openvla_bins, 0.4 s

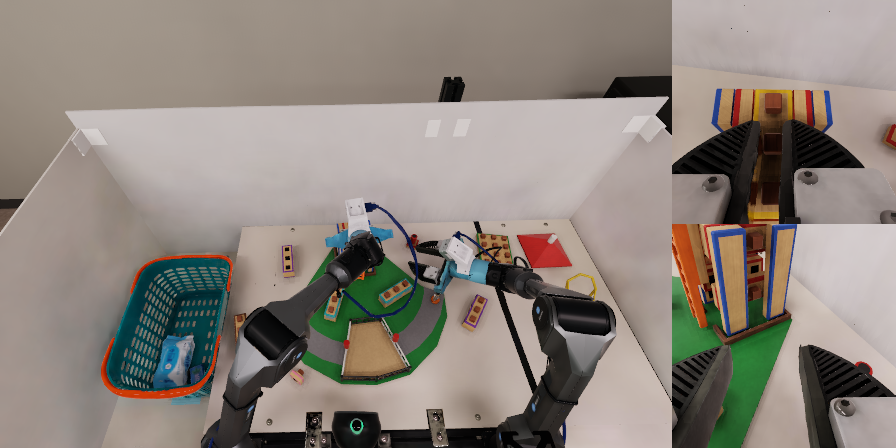R 223 92 957, -77 -14 62, 49 -76 44, 45. L 54 21 943, -2 -14 99, 99 -13 0, 13. Camera 905, -1 -63 -78

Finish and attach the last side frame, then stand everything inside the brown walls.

128 128 128 128 128 128 126 128 131 131 128 128 128 0
